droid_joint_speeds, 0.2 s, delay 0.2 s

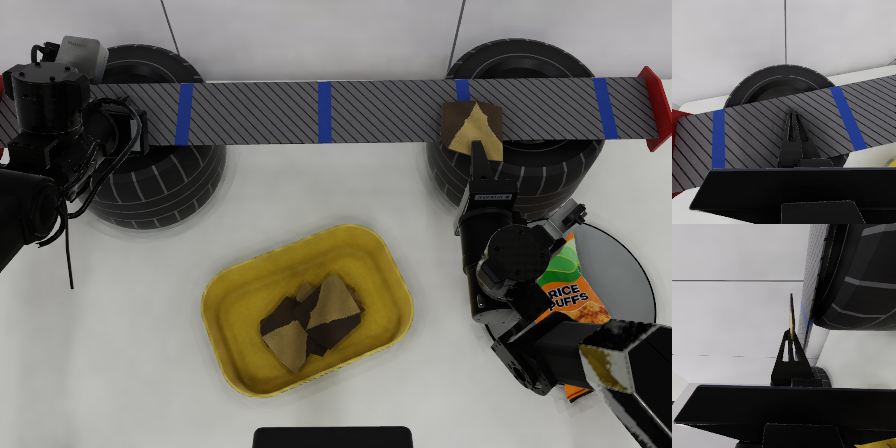R joints 36 106 -39 -67 -34 89, 407 -153 186, 100 3 0, 0 0 -100, 0. L joints -10 106 -79 5 0 0, 480 261 170, 83 -14 -54, -16 -99 0, 0. Camera 5 -2 851, 42 1 -91, 1 -100 0

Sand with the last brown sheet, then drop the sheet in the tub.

[0.29, -0.12, 0.19, -0.07, -0.30, 0.00, 1.00, 0.01, -0.08, -0.38, 0.46, -0.01, 0.01, 1.00]
